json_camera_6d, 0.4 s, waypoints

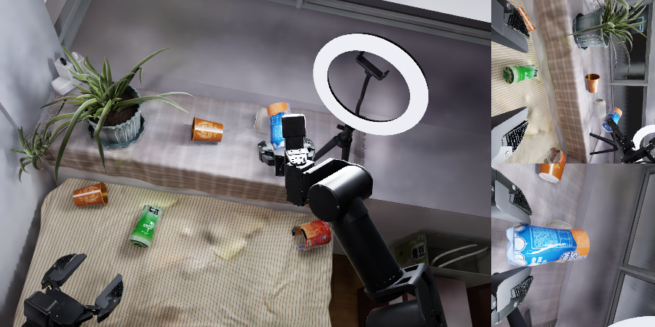R 99 -59 1000, -6 -40 92, 100 -9 3, 66. L -314 220 831, 36 -53 77, 88 46 -9, 82. Camera 1144, 15 -45 -88
{"right": {"position": [0.099, -0.059, 1.000], "rotation": [-0.069, -0.914, -0.401, 0.996, -0.086, 0.025], "gripper": 0.066}, "left": {"position": [-0.314, 0.220, 0.831], "rotation": [0.302, -0.710, -0.636, 0.884, 0.458, -0.091], "gripper": 0.082}}

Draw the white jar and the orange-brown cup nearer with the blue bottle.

{"right": {"position": [0.095, -0.093, 1.017], "rotation": [0.029, -0.939, -0.343, 0.997, 0.005, 0.071], "gripper": 0.060}, "left": {"position": [-0.314, 0.220, 0.830], "rotation": [0.303, -0.709, -0.636, 0.884, 0.459, -0.091], "gripper": 0.082}}
